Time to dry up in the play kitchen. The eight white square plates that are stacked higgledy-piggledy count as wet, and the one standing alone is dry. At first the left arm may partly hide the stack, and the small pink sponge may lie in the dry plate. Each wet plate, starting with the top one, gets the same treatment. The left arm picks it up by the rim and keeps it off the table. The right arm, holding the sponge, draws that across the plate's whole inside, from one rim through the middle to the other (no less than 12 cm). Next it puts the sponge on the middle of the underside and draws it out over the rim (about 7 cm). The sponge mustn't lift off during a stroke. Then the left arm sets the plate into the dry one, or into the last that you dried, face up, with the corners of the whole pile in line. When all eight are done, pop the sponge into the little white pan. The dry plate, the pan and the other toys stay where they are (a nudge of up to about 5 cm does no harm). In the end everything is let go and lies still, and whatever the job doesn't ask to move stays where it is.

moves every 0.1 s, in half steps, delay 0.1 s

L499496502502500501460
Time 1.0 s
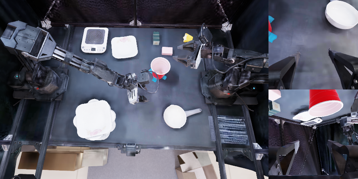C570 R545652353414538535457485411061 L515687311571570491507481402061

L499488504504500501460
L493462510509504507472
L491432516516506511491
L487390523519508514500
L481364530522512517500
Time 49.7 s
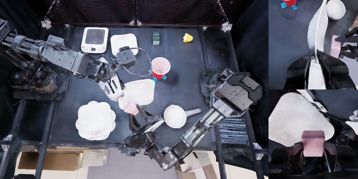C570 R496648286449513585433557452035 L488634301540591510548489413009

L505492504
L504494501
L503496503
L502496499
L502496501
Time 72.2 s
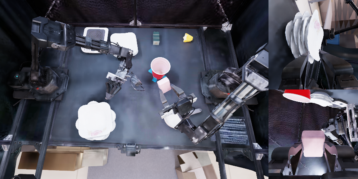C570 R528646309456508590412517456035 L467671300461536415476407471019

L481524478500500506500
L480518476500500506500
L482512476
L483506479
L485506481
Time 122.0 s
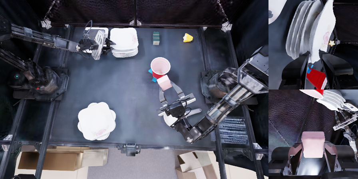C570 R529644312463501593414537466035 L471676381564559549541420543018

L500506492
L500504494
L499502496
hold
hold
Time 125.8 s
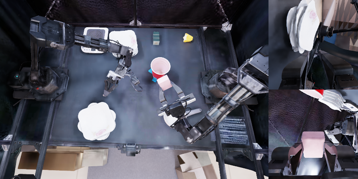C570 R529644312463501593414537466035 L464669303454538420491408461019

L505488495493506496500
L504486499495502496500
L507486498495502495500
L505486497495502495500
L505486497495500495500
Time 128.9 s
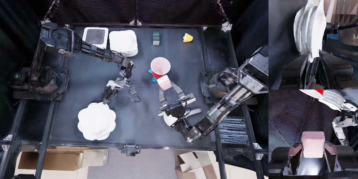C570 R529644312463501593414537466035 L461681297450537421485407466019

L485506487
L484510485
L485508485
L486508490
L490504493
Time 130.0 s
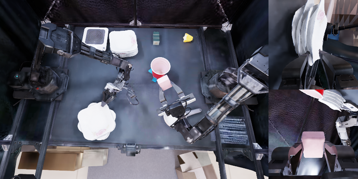C570 R529644312463501593414537466035 L459682295450536421486407466019

hold
hold
L498500499502500501482
L498500499502500501482
L500500500500500500493
L500500500500500500494
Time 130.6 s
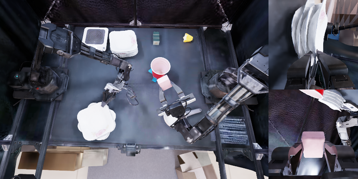C570 R529644312463501593414537466035 L459682294450536422486407466008

L501500502500500500494
L502500501500500500494
L502496501
L502492501
R495500495 L502474501
R491498489499500498490 L504456501
R472494467500500494490 L512434503507496498494
R454490449498500491490 L523422507514492494494
R439486431496500491490 L542412512537478486494
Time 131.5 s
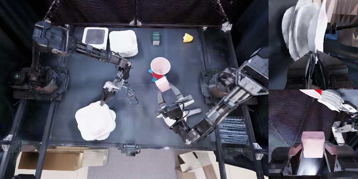C570 R526644309464502593415540466035 L459675294450539423487408463008

R430482418497498489490 L559410521558468479494
R429482415495498488490 L574408533573452471494
R433482421495498488490 L580408541578444466494
R435490452496498491490 L578410554577436462494
R433500481496498491490 L576410561575432457494
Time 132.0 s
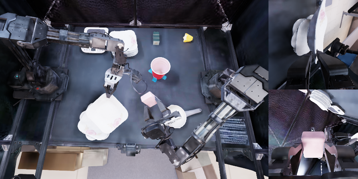C570 R512642292463508593421551464035 L471657300480578441495439421008

R431514524498498493490 L575408571571430449494
R425524560498500493490 L576404578566430444494
R430526578497500495490 L568408574555440445494
R439524576497500495490 L562416568548452447494
R460516553 L546438549532468461494
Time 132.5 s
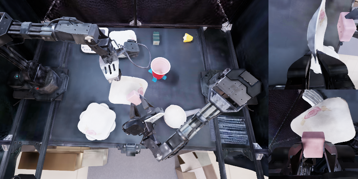C570 R497647298462512592426556462035 L484640314528595489528481406008

R477510535 L535456531520482473494
R489504518 L526474520511490484494
R495498511 L521482514505496489494
R497496510 L518488509504496493494
R497496510 L516486511502496492494
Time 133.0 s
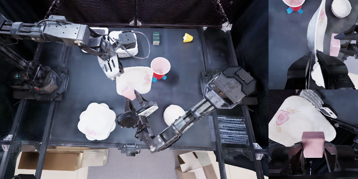C570 R494649302461513591428557461035 L487635318540592503535488407008

R497496510 L516488509502498494494
R498496508 L516488509502498494494
R498496506 L514492508502498494494
R501496504 L510496507
L507500504
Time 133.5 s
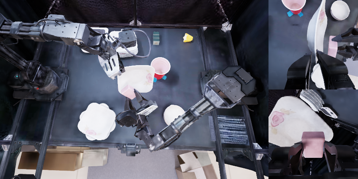C570 R493649304462513591427557462035 L488633318542591503534487407008

L503502503
L503502503
L503504503
L501504502
L499506502
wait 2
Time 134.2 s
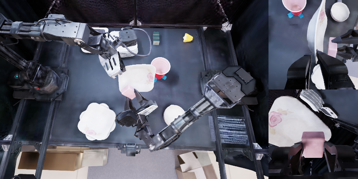C570 R493649304462513591427557462035 L489632319543590504535487407008

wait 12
R496504499
R495504496
R484512489499498498490
R475522485
R465532484500498494490
R462538487500498492490
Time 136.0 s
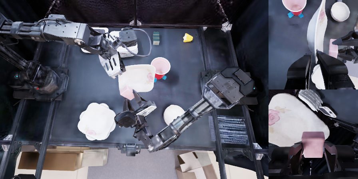C570 R491650302461513591427556461035 L489633319543590504535487407008

R467538499500498494490
R471534513
R478530525
R485526529
R491522523
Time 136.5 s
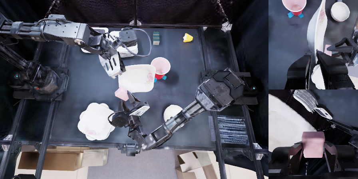C570 R486655304460515591429558459035 L489633319543590504535487407008

R496518513
R505510510
R511502513
R519492520
R526482524 L501500496
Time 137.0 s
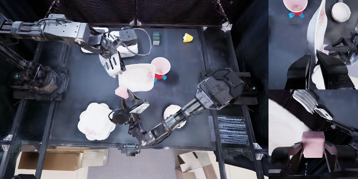C570 R486657306460514590430559459035 L489633320543590504536488407008

R529480529 L500500494
R530480534 L498498491
R528484539 L500498494
R526488547 L500500494
R526490547 L501500496
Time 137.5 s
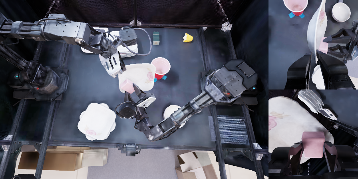C570 R492652312459515590430558459035 L489633320543590504536488407008

R526492547
R527488543
R528486539
R531484532
R532482528
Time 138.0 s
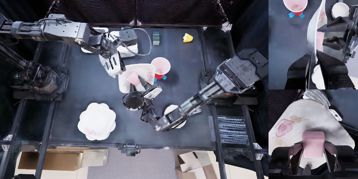C570 R498648319459515590430558458035 L489633320543590504535488407008

R531480523
R532478518
R537476510
R538472505
R540470505503504497490
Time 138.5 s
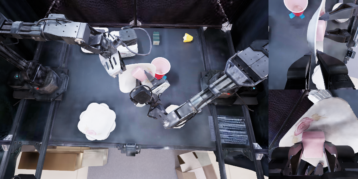C570 R505642321458515590430557458035 L489633320543590505536488407008

R540470507 L499502498
R538474513 L497502497
R535476516501506496490 L499500498
R534484520501506496490
R531486521502504494490
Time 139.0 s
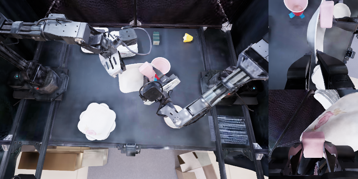C570 R512634321458515590429557458035 L489633320543590504536487408008

R522494517504504495490
R514502510502504494490 L499500496
R511502491504504495490 L501500498500500500494
R513498470
R526498439500504500490 L499502504487484501494
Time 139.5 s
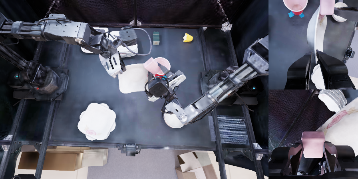C570 R516631323460514591429557459035 L489633319542591504536487408008

R537496413499504504490 L497504510477470502494
R550502398500502508490 L497508526457442506494
R561508395500502508490 L493510538443422511494
R550510419500502506490 L493512546434408514494
R535512441 L493510540429406515494
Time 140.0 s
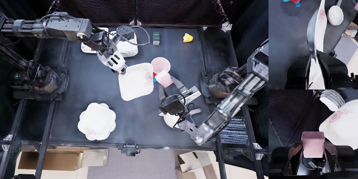C570 R527628307462513592424552461035 L489634317539591490564465432008

R516512465 L494504536427406517494
R504512478 L495498532425406516494
R496512484502500499490 L495494534424404520494
R494512486 L497494532423404522494
R476520491500502500490 L498494535421406523494
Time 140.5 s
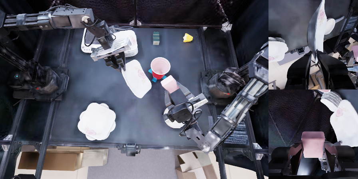C570 R531628303463512592423551462035 L489636320541585467591461514008

R457528496 L500492535419406523494
R426542510499504504490 L500492537418406526494
R405550521498504506490 L501496540415406528494
R393558534498504506490 L500500544413408529494
R389562539498504506490 L498502549412408531494
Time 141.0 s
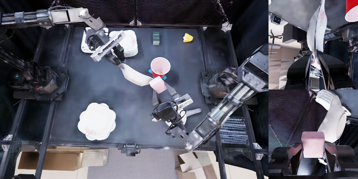C570 R519634306464512592420547463035 L489636324554569452558510580008

R401558540499504504490 L496504551419418529494
R414554540499504504490 L495508548428426525494
R443540525 L493508540449448517494
R463528512 L493504531468466510494
R481518501 L493502525482482505494
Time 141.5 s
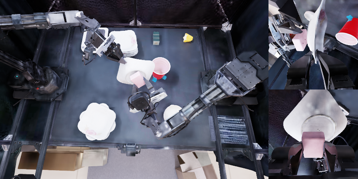C570 R502643315467513593417543465035 L489637330568556452510558581007

R489514495 L494500521489488503494
R491512495 L494500521493490504494
R493512496 L493500519493492502494
R493512494 L493500519493492502494
R493512496 L495502519493492502494
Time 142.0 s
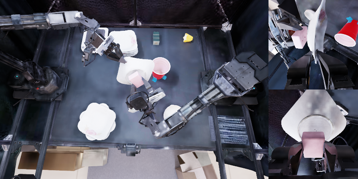C570 R500644315466512593417543464035 L489638331569555452507561579007

R495508496 L496500515495494503494
R497504497 L496500507
hold
hold
hold
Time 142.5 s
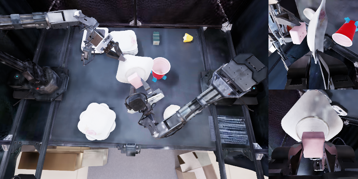C570 R500645314466512593417543464035 L488638333570554453504563578007

hold
R500502500501500502490
R500506500505498505490
R500514506511496513490
R500522515517494519490
R498528530517496513490
R493528546513498506490
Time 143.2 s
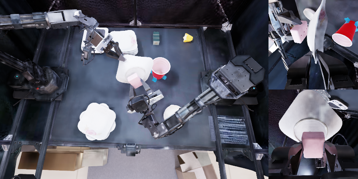C570 R499647315463504593414537464035 L488638333570554453503563578007

R494524550508500502490
R496518545
R502512528
R507506519
R520500516
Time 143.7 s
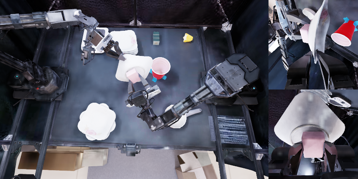C570 R497650322462499592413536465035 L488638334570554454503563578007

R530494519
R540484522
R543482523
R546482521
R547482524 L499500496
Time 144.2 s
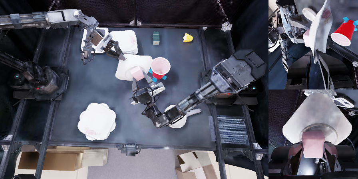C570 R502649325461498592414537465035 L488638334570554454503563578007

R547484524
R547484524
R547488532
R544492542 L501500496
R543496552
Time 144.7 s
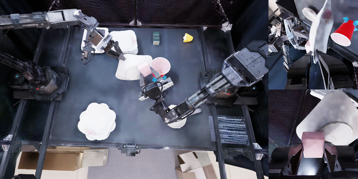C570 R510645329461499592414536464035 L488638334570554454503563578007

R541496560
R540498563501506496490
R537498559501506498490
R528500541
R521502527
